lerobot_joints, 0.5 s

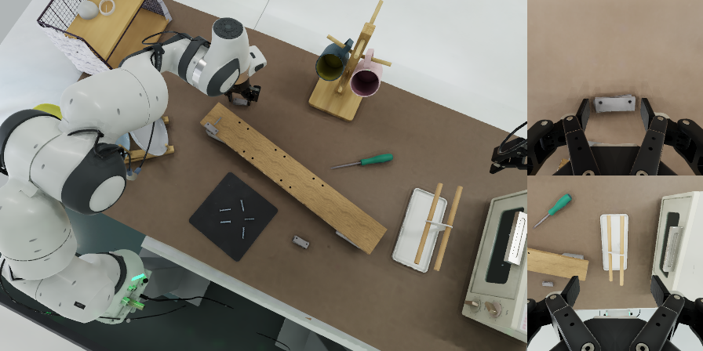R joints -1 6 6 -79 -2 82 6, 565 -369 381, -5 -5 -100, 0 -100 5, 88. L joints -8 31 -8 -99 3 130 -22, 658 294 16, -1 -2 -100, 17 -99 1, 63. Camera 228 16 979, 23 10 -97, 41 -91 0
{"right_j1.pos": -1.5, "right_j2.pos": 6.3, "right_j3.pos": 5.9, "right_j4.pos": -78.8, "right_j5.pos": -2.4, "right_j6.pos": 81.8, "right_j7.pos": 5.9, "right_grip.pos": 100, "left_j1.pos": -7.8, "left_j2.pos": 30.5, "left_j3.pos": -7.5, "left_j4.pos": -99.1, "left_j5.pos": 3.2, "left_j6.pos": 129.8, "left_j7.pos": -22.4, "left_grip.pos": 71}

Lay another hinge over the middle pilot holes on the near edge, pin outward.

{"right_j1.pos": -1.5, "right_j2.pos": 6.3, "right_j3.pos": 5.9, "right_j4.pos": -78.8, "right_j5.pos": -2.4, "right_j6.pos": 81.8, "right_j7.pos": 5.9, "right_grip.pos": 100, "left_j1.pos": -9.9, "left_j2.pos": 30.3, "left_j3.pos": -5.5, "left_j4.pos": -99.0, "left_j5.pos": 3.1, "left_j6.pos": 129.9, "left_j7.pos": -23.3, "left_grip.pos": 71}
